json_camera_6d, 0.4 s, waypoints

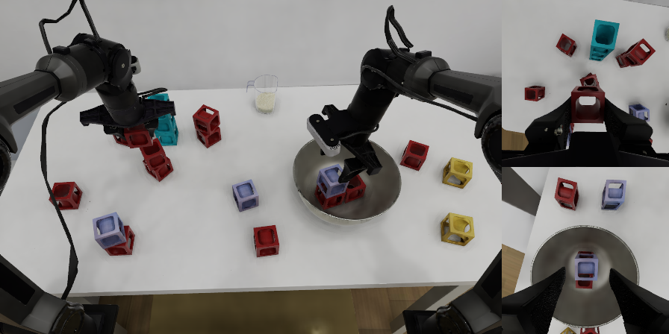R 164 -6 702, -20 65 73, -37 -74 56, 67. L -222 -70 712, -4 38 93, 99 -14 10, 44. Camera 695, -2 -59 -81
{"right": {"position": [0.164, -0.006, 0.702], "rotation": [-0.908, 0.152, -0.390, -0.365, -0.742, 0.562], "gripper": 0.067}, "left": {"position": [-0.222, -0.070, 0.712], "rotation": [-0.164, -0.916, 0.366, 0.985, -0.136, 0.101], "gripper": 0.044}}

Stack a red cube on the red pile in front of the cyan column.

{"right": {"position": [0.170, -0.007, 0.699], "rotation": [-0.908, 0.152, -0.389, -0.364, -0.748, 0.556], "gripper": 0.068}, "left": {"position": [-0.217, -0.075, 0.710], "rotation": [-0.156, -0.918, 0.365, 0.987, -0.133, 0.087], "gripper": 0.020}}
